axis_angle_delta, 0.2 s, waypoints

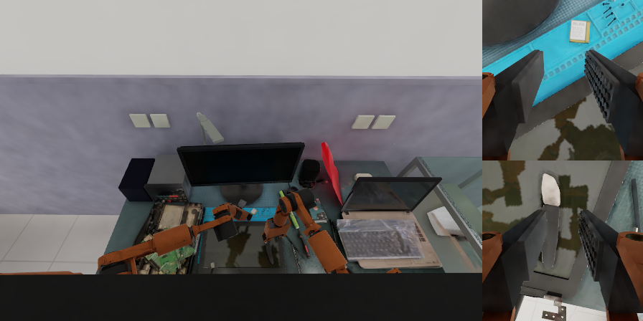R 363 -130 70, 1 1 -100, 26 -97 0, 28. L 488 -13 73, 39 -25 -89, -52 -86 1, 34. Base. Camera 58 2 972, 64 0 -77, 0 -100 0

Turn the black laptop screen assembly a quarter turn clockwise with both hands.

right position: 0.5 -0.4 0.1; rotation: -0.78 0.31 -0.54 0.4; gripper: 4.0
left position: -0.5 1.1 0.3; rotation: 0.73 0.14 0.67 0.8; gripper: 3.5
base: 0.0 0.0 0.0
